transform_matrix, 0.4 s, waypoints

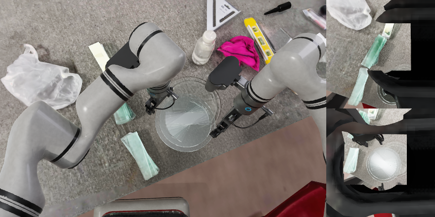R 316 -231 76, -11 10 -99, 71 -69 -15, 62. L 392 -54 78, 11 -10 -99, 72 -68 15, 62. Camera 149 1 705, 33 -10 -94, -4 -100 9
right matrix: 0.696 0.710 -0.107 0.316 0.718 -0.689 0.103 -0.231 0.000 -0.149 -0.989 0.076; gripper: 0.062
left matrix: 0.689 0.716 0.114 0.392 0.725 -0.681 -0.103 -0.054 0.004 0.154 -0.988 0.078; gripper: 0.062

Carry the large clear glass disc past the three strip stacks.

right matrix: 0.694 0.712 -0.103 0.318 0.720 -0.687 0.102 -0.229 0.002 -0.145 -0.989 0.074
left matrix: 0.689 0.716 0.112 0.392 0.725 -0.681 -0.105 -0.055 0.001 0.154 -0.988 0.074
